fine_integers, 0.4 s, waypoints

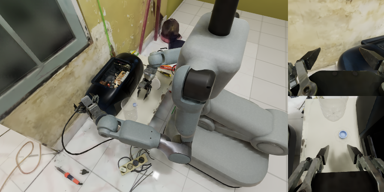R 289 64 58, 5 57 -82, 100 -2 5, 52. L 540 331 230, 93 -27 -26, -28 -96 -2, 101. Camera 7 528 921, 26 -47 -84, -87 -48 0
28941,6432,5817,-19012,-18943,-6448,5158,53987,33093,22963,23443,-3516,18108,10140

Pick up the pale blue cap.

30429,9068,4897,-20690,-16479,-8516,5060,53987,33093,22963,23443,-3516,18108,10140
